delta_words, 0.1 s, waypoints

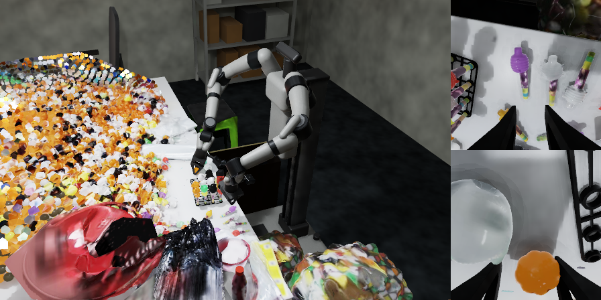R -148 1225 1609, -26 96 -5, -15 -9 -98, 48. L 23 1141 1283, 0 98 20, 50 18 -85, 26. Camera 1242, 0 56 83, 100 0 0

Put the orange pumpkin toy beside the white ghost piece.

R right 1 up 1 tipaway 0 open 1 L right 1 up 1 tipaway 1 open 2
